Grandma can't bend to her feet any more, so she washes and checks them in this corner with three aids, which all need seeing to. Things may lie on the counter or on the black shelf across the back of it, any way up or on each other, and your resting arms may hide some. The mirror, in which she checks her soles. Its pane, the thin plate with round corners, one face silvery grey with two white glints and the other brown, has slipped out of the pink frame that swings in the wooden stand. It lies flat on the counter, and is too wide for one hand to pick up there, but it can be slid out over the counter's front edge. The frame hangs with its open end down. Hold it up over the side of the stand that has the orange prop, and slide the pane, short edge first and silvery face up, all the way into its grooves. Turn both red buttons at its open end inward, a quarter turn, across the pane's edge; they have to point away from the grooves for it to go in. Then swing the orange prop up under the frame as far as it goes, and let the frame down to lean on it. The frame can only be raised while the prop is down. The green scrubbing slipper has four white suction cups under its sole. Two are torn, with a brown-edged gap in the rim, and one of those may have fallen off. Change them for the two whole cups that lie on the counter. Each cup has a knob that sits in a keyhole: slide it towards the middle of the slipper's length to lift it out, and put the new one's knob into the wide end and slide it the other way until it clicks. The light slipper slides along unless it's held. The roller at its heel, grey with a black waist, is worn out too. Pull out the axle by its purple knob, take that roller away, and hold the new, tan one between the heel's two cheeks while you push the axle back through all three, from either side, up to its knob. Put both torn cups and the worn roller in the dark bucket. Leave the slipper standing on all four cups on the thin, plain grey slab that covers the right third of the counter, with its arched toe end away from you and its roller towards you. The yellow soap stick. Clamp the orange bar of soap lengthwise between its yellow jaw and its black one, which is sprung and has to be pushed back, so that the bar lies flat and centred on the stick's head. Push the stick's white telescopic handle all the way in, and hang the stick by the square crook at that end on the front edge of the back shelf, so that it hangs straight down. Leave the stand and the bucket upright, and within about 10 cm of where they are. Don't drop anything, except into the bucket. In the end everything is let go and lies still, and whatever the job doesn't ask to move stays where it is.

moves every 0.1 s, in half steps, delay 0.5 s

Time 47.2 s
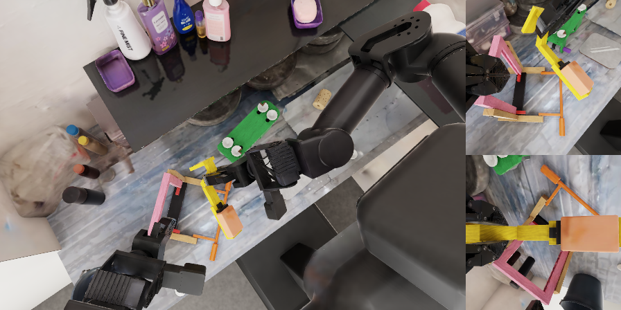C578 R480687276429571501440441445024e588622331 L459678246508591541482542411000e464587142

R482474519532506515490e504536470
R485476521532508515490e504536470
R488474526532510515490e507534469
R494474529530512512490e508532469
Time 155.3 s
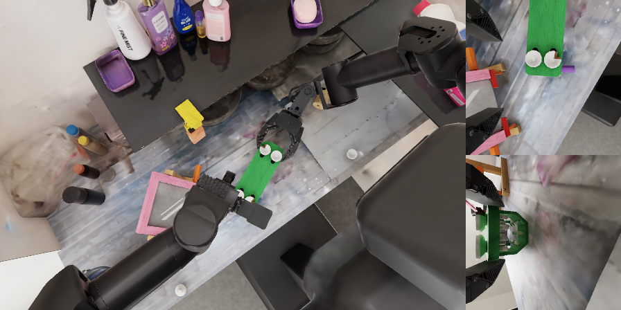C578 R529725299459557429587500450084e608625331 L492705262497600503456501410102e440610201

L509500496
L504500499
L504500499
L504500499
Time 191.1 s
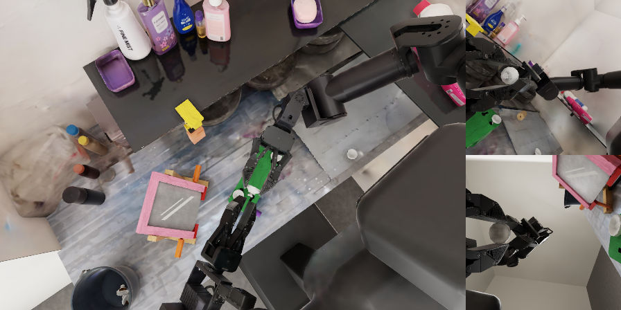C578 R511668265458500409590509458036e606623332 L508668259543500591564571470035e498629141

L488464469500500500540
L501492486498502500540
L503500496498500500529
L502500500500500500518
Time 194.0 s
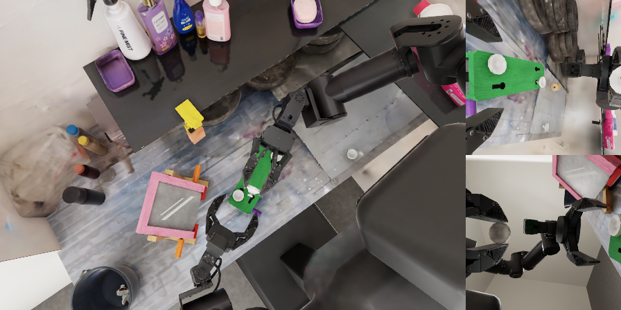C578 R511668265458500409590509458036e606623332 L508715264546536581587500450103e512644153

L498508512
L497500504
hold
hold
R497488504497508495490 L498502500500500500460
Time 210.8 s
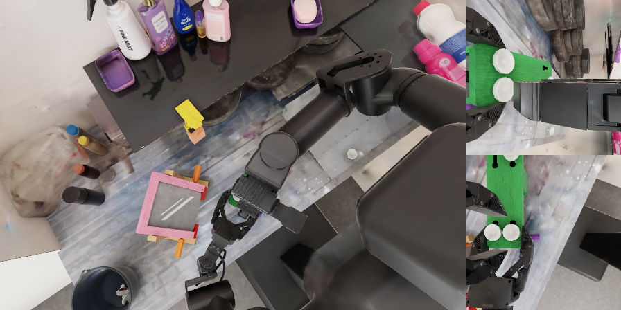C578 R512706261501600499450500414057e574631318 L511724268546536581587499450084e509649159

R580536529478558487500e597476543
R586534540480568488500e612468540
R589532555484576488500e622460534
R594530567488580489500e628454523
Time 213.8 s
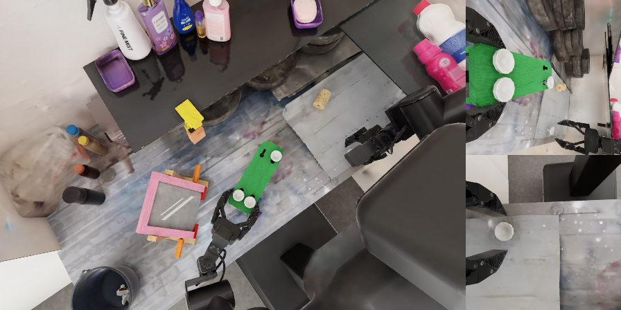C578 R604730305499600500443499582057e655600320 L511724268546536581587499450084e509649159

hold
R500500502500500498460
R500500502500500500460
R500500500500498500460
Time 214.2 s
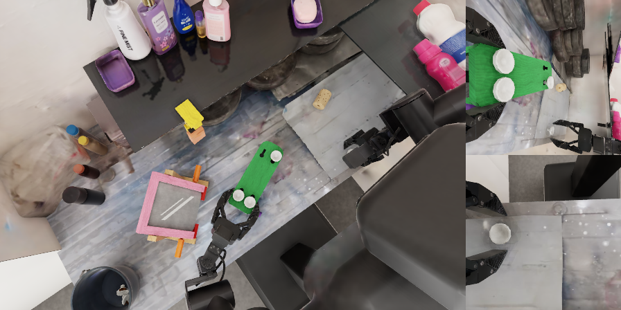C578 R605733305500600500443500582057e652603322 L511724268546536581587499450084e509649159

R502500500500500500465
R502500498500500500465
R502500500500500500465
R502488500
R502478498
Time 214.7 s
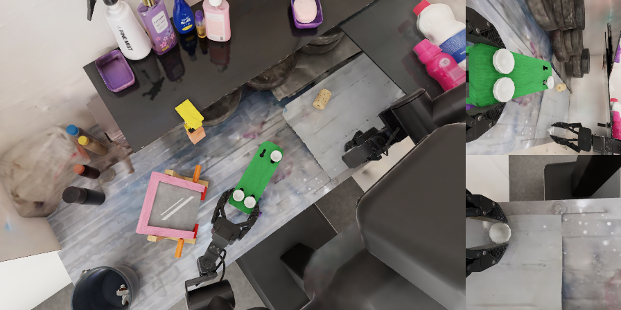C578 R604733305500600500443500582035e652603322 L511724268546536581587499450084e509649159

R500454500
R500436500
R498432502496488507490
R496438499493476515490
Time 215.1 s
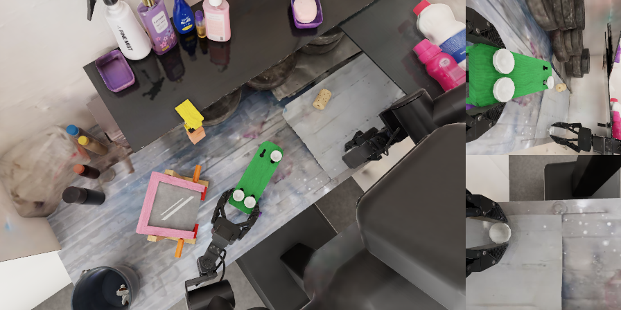C578 R605733305500600500443500582035e653602321 L511724268546536581587499450084e509649159

R507442497492474517490
R506442499492474519490
R507442508492472517490
R508444512494472517490
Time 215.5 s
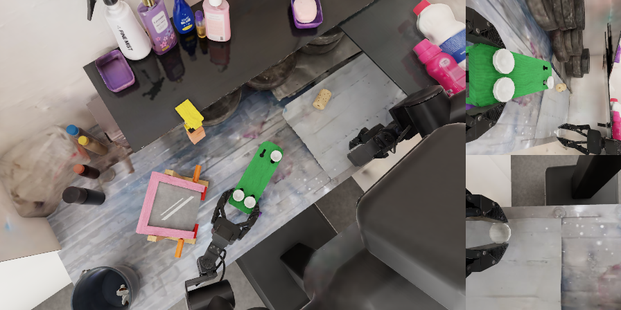C578 R604723305499600499440500580035e659597316 L511724268546536581587499450084e509649159

R504466511498486510490
R508490510
hold
hold
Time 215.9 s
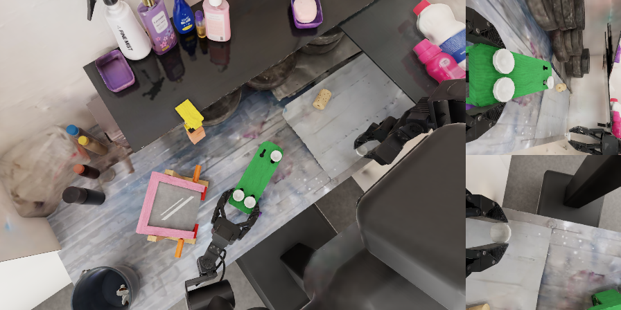C578 R604711303487599490425496566035e671587300 L511724268546536581587499450084e509649159

hold
R498500500500496500490e499502506
R489504502498490500490e492508519
R479508504498480500490e484516538
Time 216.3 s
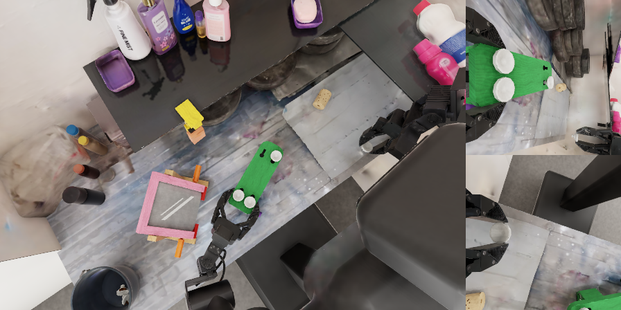C578 R604706305482598487420493559035e674583293 L511724268546536581587499450084e509649159

R466512507498470500490e476524554
R456514507498460502490e465530568
R445516511498452502490e453536580
R436516513500446500490e439544587
R424516513500442500490e426548589
R414516509500438500490e413552586
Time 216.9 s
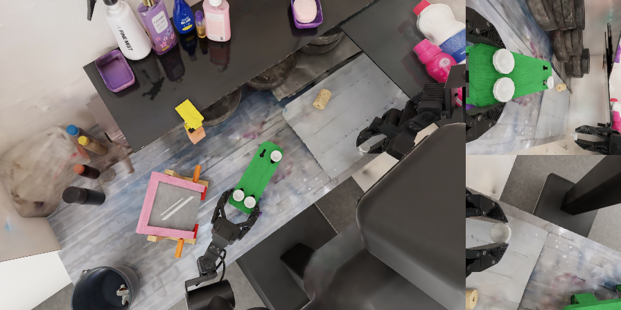C578 R602707305484597484414494551035e672585298 L511724268546536581587499450084e509649159

R403512513504436501490e397550585
R391506514507434504490e386548576
R384502508509434504490e378548564
R375496502509438504490e371546551
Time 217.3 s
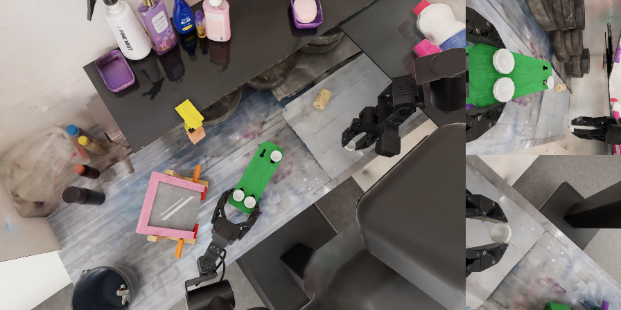C578 R591710306491597478402495519035e662592313 L511724268546536581587499450084e509649159

R373492494511440506490e369542538
R373486490513442507490e370538524
R377482482513448507490e375532513
R380478477511454508490e383526502
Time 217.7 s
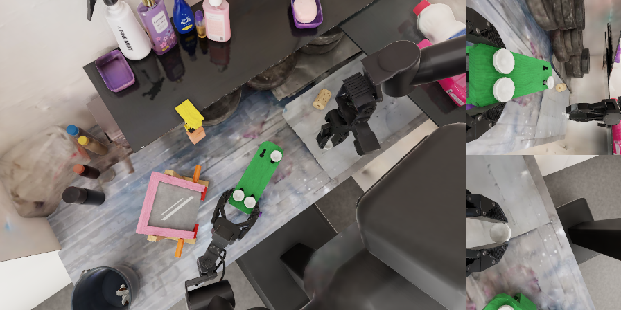C578 R572712308501598479404495473035e641602329 L511724268546536581587499450084e509649159

R393476474511458508490e395522494
R405476476511466508490e410516489
R423480476509474506490e427512489
R445484480507480504490e445508489
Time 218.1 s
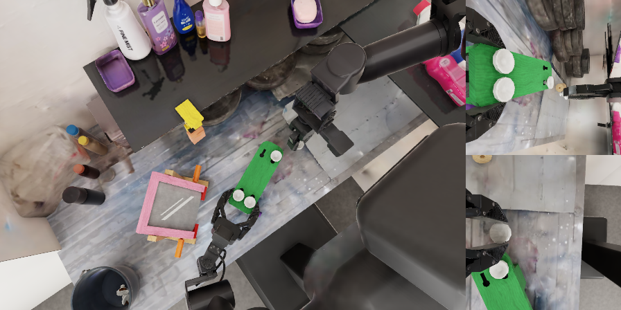C578 R548710307505599489424497436035e616610336 L511724268546536581587499450084e509649159

R466488487504488503490e469504493
R487496495e488502498
hold
hold
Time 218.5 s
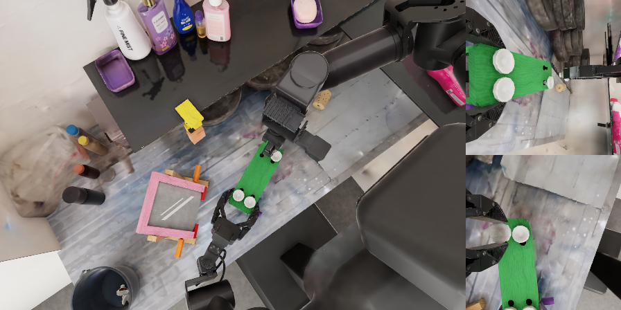C578 R528706302502600497444499417035e597615336 L511724268546536581587499450084e509649159

hold
hold
R498520500e497508495
R500560500e492524488
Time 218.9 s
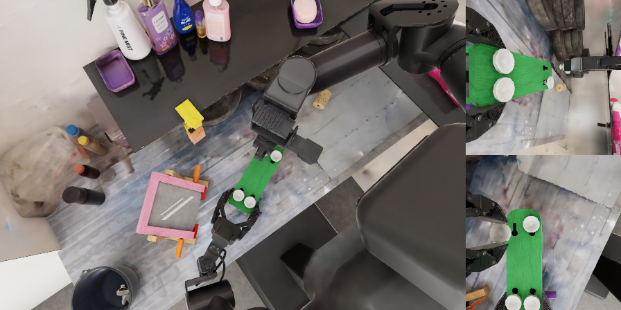C578 R523704300501600500450500414035e590616334 L511724268546536581587499450084e509649159

R505572495e493528484
R509542494e496518491
R503510495
hold
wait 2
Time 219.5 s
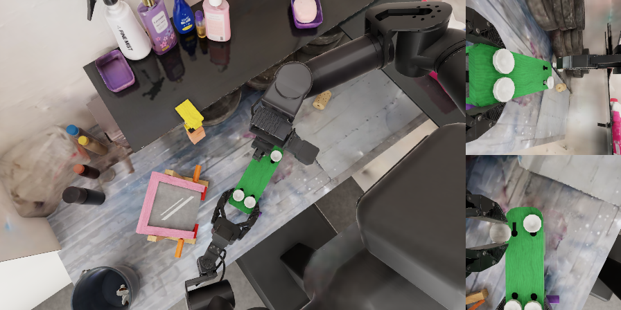C578 R522713301500600500450500414035e590618333 L511724268546536581587499450084e509649159

R500502500
R500504500
R500506500
R500506500
R500506500
R502506498
R502504498
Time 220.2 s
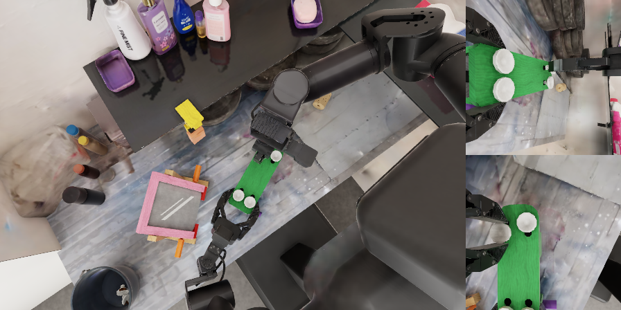C578 R523714300501600500450500413035e589620332 L511724268546536581587499450084e509649159

R502506498
R502506500
R502506500
R502506500
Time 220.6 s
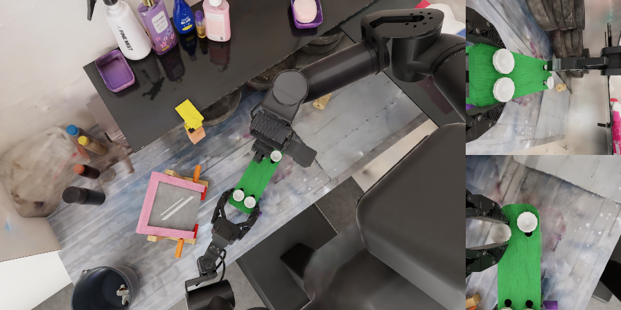C578 R522715300500600500450500414035e589620332 L511724268546536581587499450084e509649159

R502506500
R500508500
R500506500
R500506500
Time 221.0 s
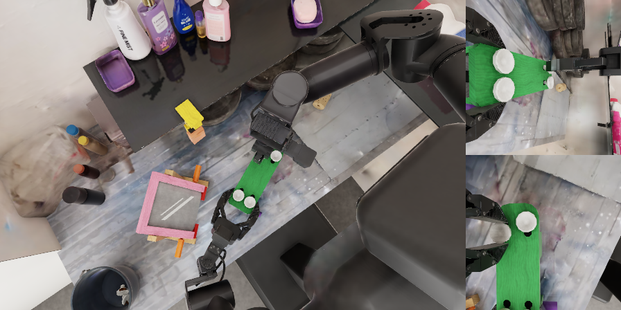C578 R522716300500600500450500414035e589620332 L511724268546536581587499450084e509649159

R502506500
R502506500
R502506500
R500506500
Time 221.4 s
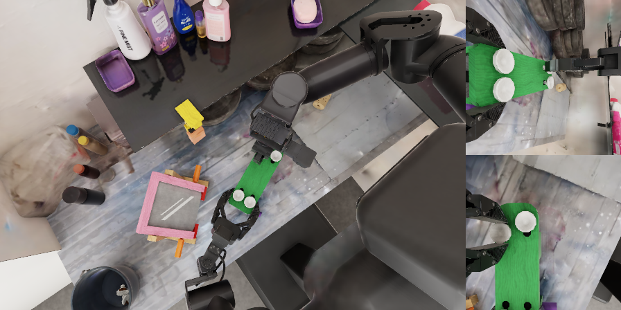C578 R523717300501600500450500413035e589621331 L511724268546536581587499450084e509649159

R500506500
R500506500
R502506500
R500500500
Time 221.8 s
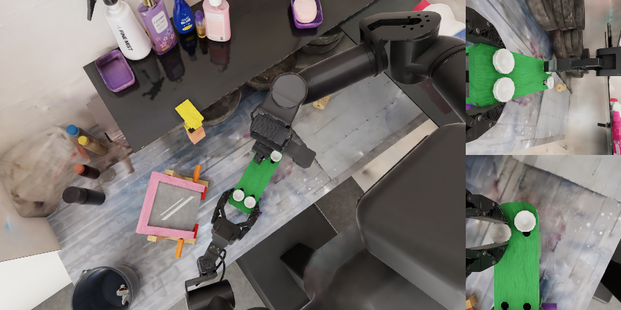C578 R523717300501600500450500413035e589621331 L511724268546536581587499450084e509649159

hold
hold
hold
Re500500500
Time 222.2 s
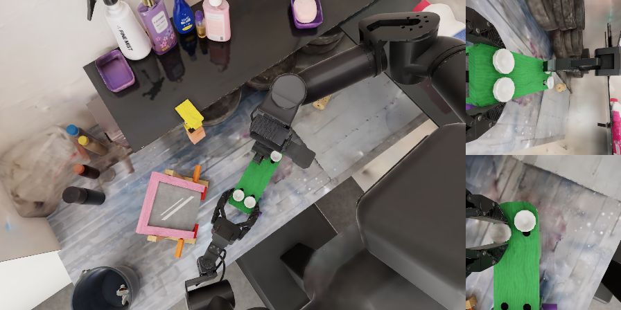C578 R522718300501600500450500413035e589621331 L511724268546536581587499450084e509649159

Re502500500
Re502500500
Re502500500
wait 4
R505500505
R506500509
R509500514
R508500518
R510500520
R510500520
R510500519
R510500520
R510500522
R510500520
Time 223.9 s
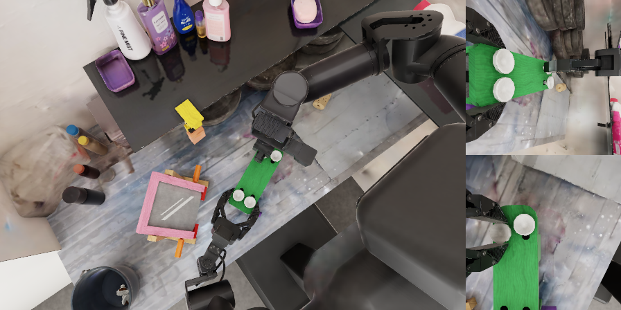C578 R524718301500600499450499413035e590621332 L511724268546536581587499450084e509649159

R507500516
R505500513
R503500513
R503500513
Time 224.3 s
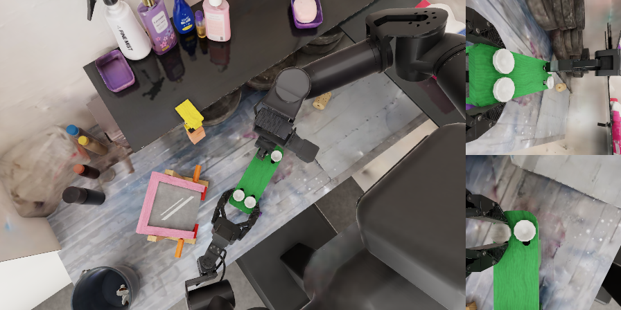C578 R525718304500600499450499413035e591620332 L511724268547536581587499450084e509649159

R501500506
R498500500
R498500502502500500522
R498500502500500500522
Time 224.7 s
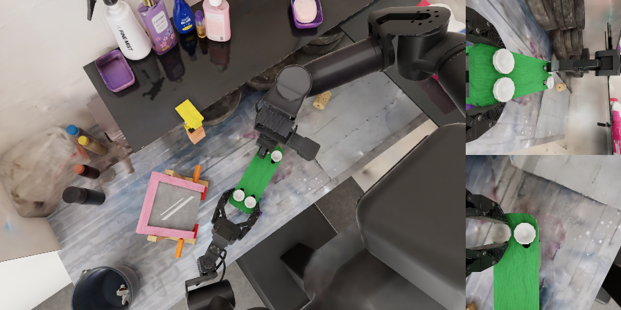C578 R526718304500600498450499413035e592620333 L511724268547536581587499450084e509649159

R500500502500500500520
R500498500500498500509
hold
hold
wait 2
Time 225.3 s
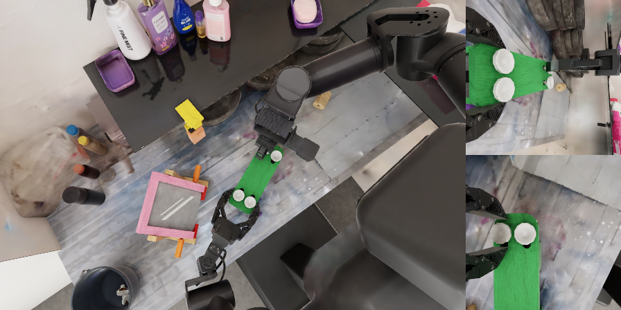C578 R525718305501600499450500414051e591620332 L511724268547536581587499450084e509649159

R500478500
R500458500
R497440504502500500540
R497430505502502500540
R495454505500502502539
R494482507500500502521
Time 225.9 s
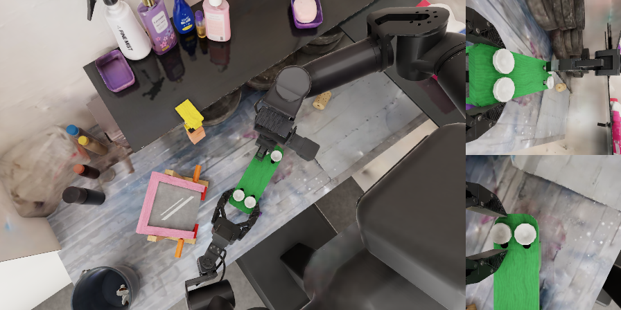C578 R525717304501600499450500413056e592619333 L511724268547536581587499450084e509649159

R499498504500500500509
hold
hold
hold
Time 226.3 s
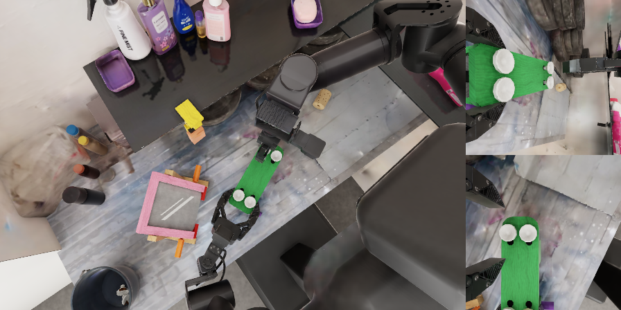C578 R526707304501600500451500413088e593616335 L511724268547536581587499450084e509649159

R500498500500502500500e502500500
R500496498496508499500e504500501
R503494496493514496500e506500501
R505490495489522494500e508498502
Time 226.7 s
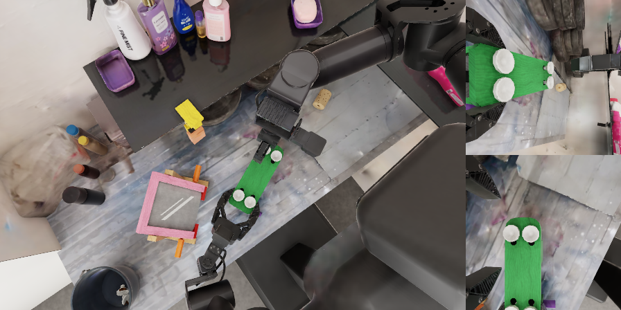C578 R525705305501600499451500413103e593615335 L511724268547536581587499450084e509649159

R507486495484528490500e510498502
R507482495480532488500e512498502
R505478497481538486500e512498502
R503476495477542485500e514498503
R503470496473544482500e516496503
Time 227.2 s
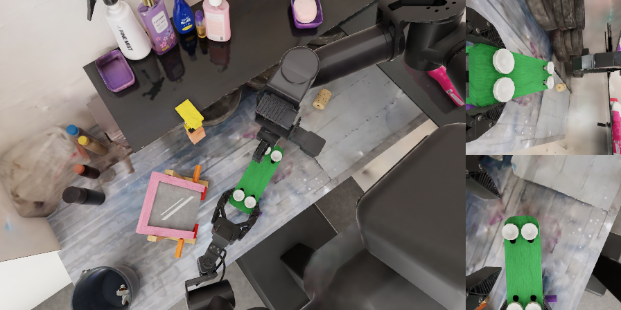C578 R526704303503600495445498417103e594614335 L511724268547536581587499450084e509649159

R502464500472546480500e516496503
R498460500472546480500e518496504
R498456502470548479500e520496504
R495450503466546479500e518496504
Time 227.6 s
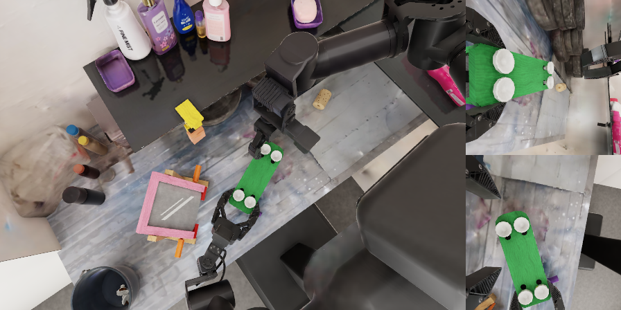C578 R527700301509597479426492433103e596614336 L511724268547536581587499450084e509649159

R492448509466544479500e516496503
R490444510466542479500e516496501
R489442512464540478500e518496502
R489442514463538480500e516496501
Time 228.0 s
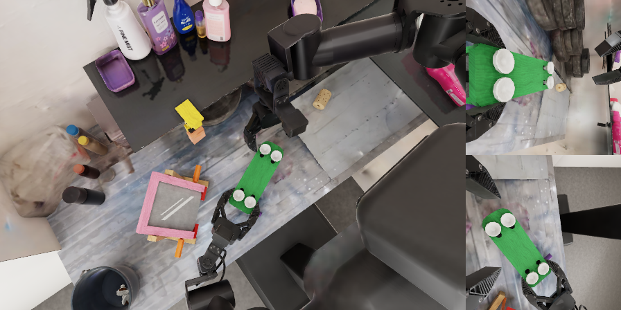C578 R527692299512588454408493463103e599613336 L511724268547536581587499450084e509649159

R488444516467534483500e516496501
R490446518468528485500e516496501
R490448518470524488500e512496500
R492456519473522490500e512496500
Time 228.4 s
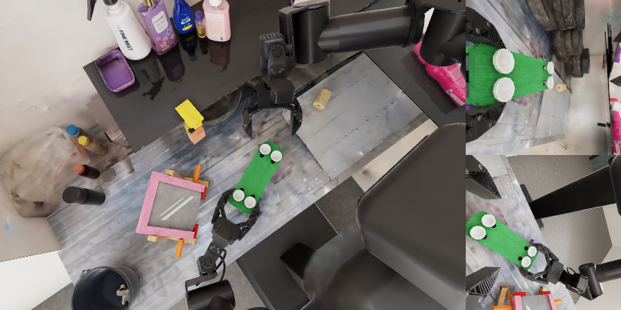C578 R525680299507571430400503493103e602612337 L511724268547536581587499450084e509649159

R494464517479518494500e512498500
R497474516487512495500e508498500
R498484510493506496500e504500501
R499494504e500500500
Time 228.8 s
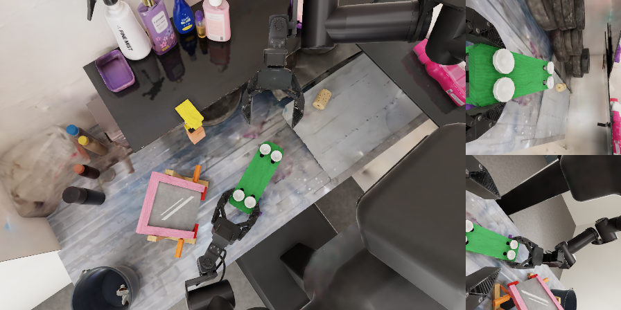C578 R523667302496551414402515513103e604611337 L511724268547536581587499450084e509649159

hold
hold
hold
hold
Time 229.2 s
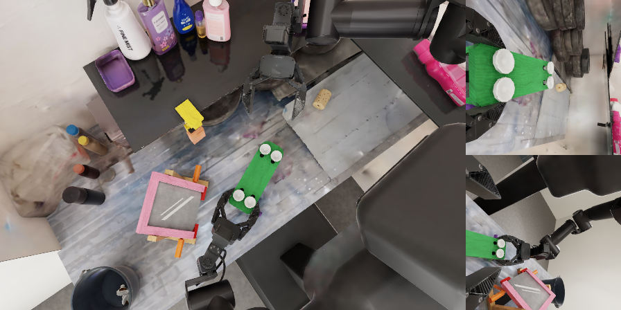C578 R521660304489540409405522521103e606611337 L511724268547536581587499450084e509649159

L500488500
L500476500
L500444500
L502422502
L504442501
L507478497
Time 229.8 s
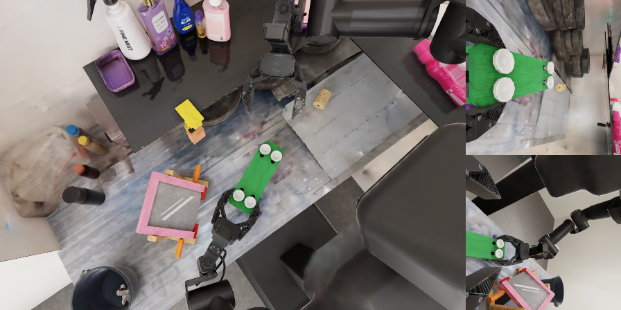C578 R521660305489539409405522521103e606611337 L511724268546536581587499450084e509648158

L505496497
L502496500
L502496500
L502494500
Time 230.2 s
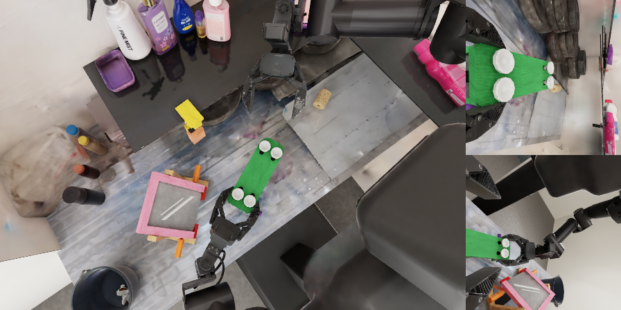C578 R521660305489539409405523521103e606611337 L510715269546536581587499451084e510645153

L502494500
L502494502
L504494503
L504494503
L504494503
L502494502
L502494502
L502494502
L502494502
L502494502
L502496502
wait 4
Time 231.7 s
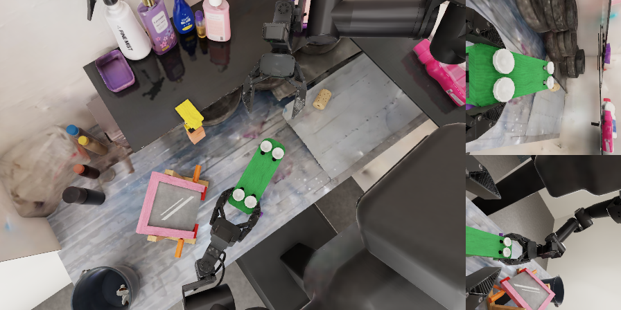C578 R521660305489539409405523521103e606611337 L511713268546536581587499451084e510644152

L502486511505504505490e495504505
L506450540519516516490e481512514
L514402572536532532490e463522531
L523358595553546550490e445530546
L540330594564558566490e430532561
L555324577572566578490e415528572
L562336548577570590490e406520580
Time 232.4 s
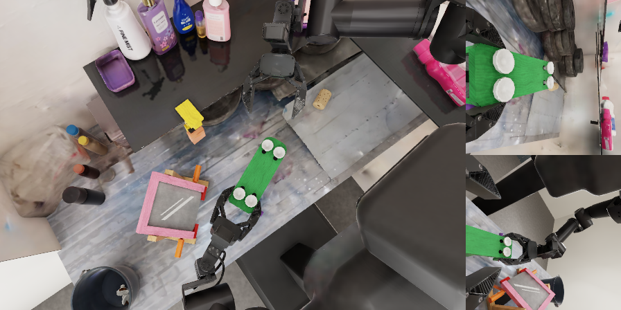C578 R521660305489539409405523521103e606611337 L512711270548535581585503448084e509644153

L559368520577570602490e400510585
L540404502573568609490e400496585
L516438493568562612490e400484585
L482464498565552612490e408474579
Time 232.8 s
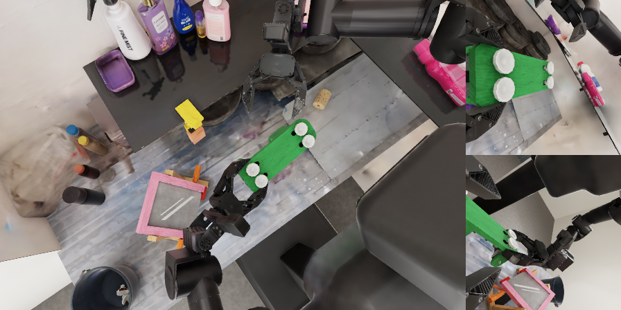C578 R521660305489539409405523521103e606611337 L520683285564528572552553433084e498649162

L456476505558542606490e416466568
L438480516550532594490e428462561
L434478521541524578490e441464549
L443478521530514559490e458470536
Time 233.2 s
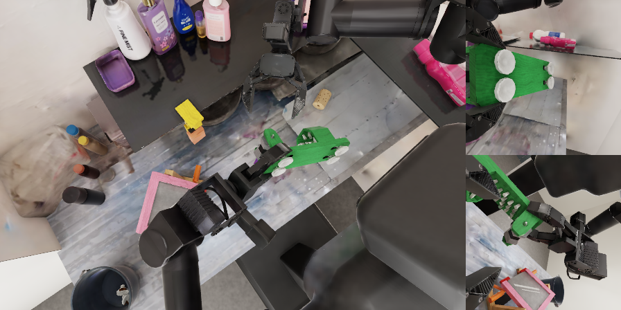C578 R521660305489539409405523521103e606611337 L531662287570547554466588467084e480650178

L462480517519508537490e473480521
L484488509507502514490e488490510
L494494507
L497498504
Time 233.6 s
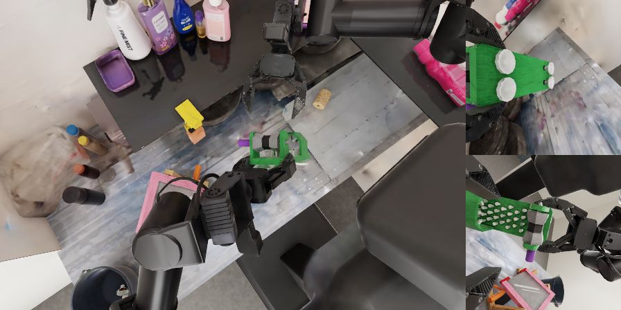C578 R521660305489539409405523521103e606611337 L523659287543568559412545513084e465645190

L497498504
L497498505
L497498505
L497498505
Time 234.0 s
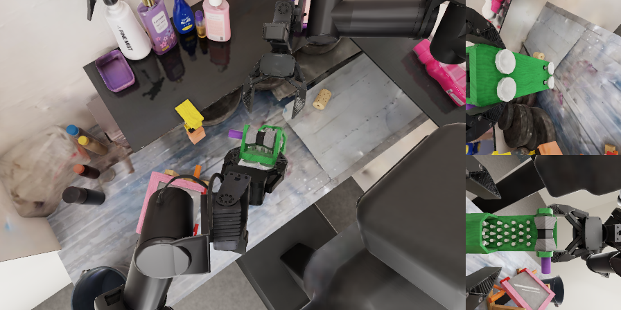C578 R521660305489539409405523521103e606611337 L516656288531570564405522522084e460641194

L497498505
L497498505
L497498504
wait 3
R495514474e500506498
R487540418e499518494
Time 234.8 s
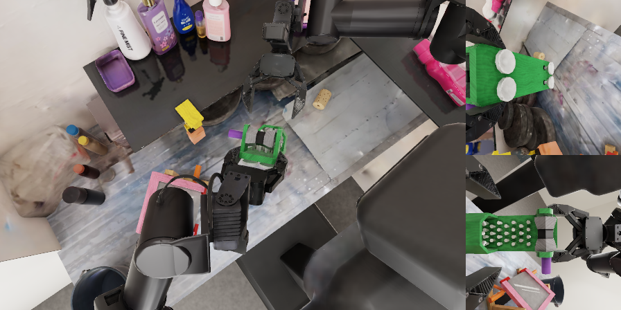C578 R521660305489539409405523521103e606611337 L516656289531570564405522522084e459641194

R487558368498498498500e498530489
R497546379498494498500e496526489
R503520437e497514495
R501502484
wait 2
